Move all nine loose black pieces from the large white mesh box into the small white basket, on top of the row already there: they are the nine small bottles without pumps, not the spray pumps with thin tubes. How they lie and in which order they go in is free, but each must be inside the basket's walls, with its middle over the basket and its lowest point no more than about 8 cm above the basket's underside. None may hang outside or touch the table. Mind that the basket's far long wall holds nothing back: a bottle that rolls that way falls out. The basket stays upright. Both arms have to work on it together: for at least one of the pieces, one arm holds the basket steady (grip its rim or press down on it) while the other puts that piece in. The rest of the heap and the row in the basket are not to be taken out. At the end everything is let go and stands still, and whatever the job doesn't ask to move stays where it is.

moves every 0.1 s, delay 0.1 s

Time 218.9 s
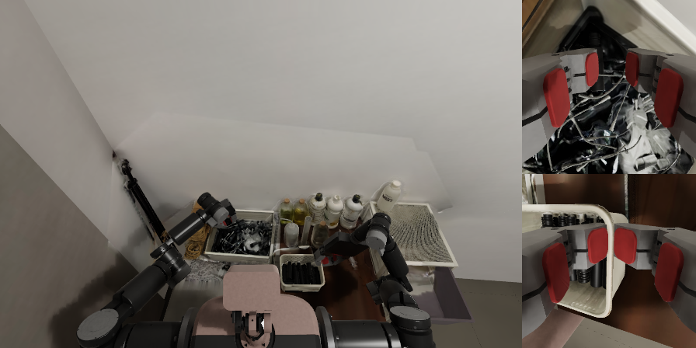C547 R560784377463593505593537498008e617731334 L447794438508594533588478543039e411701350

L499501500
hold
L500502500500500501505
L500502500e499500500
L500502500
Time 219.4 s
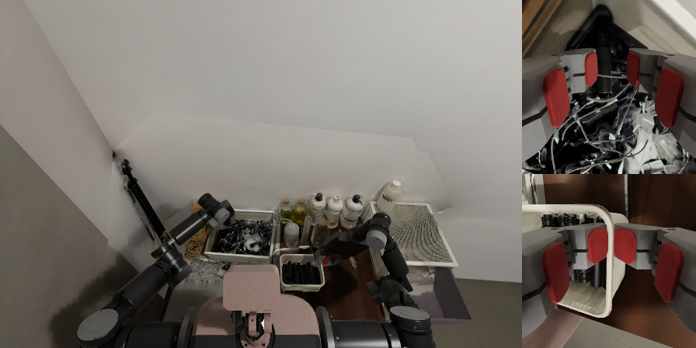C547 R560784377463593505593537498008e617731334 L446795438506594533587479544040e412701350

L501501501501500500500e492510501
L500502501501500500507e492512501
L500502501e493511500
L501503499501500499500e493510500
L501502500e492511500
